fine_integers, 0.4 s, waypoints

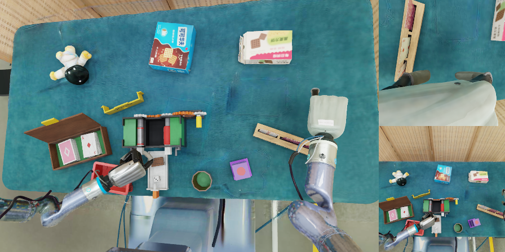R 453 -459 158, 15 6 -99, 99 -9 14, 41, tips -6 95 118, -20 137 141, -25 92 89, -46 87 89, -60 89 72. L 333 88 79, 45 6 -89, 4 -100 -5, 34, tips 25 94 113, 48 132 134, 43 85 81, 56 87 66, 71 88 55. Camera 342 -253 906, 10 19 -98, 1 -98 -19
45344,-45892,15807,22614,20841,2324,4147,-638,9482,11817,-1968,13739,14050,-2498,9151,8915,-4575,8712,8867,-5964,8880,7158,33322,8795,7935,-30047,-369,-7148,3377,2529,9390,11332,4834,13239,13373,4333,8523,8128,5578,8715,6608,7142,8762,5538

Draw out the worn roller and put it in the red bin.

45337,-45907,15819,22640,20828,2298,4571,-626,9505,11763,-1969,13719,14048,-2496,9153,8909,-4575,8712,8867,-5964,8880,7158,33504,8659,5899,-29943,-124,-7132,461,2322,9536,10884,4793,12387,13145,4333,8523,8128,5578,8715,6608,7141,8762,5538
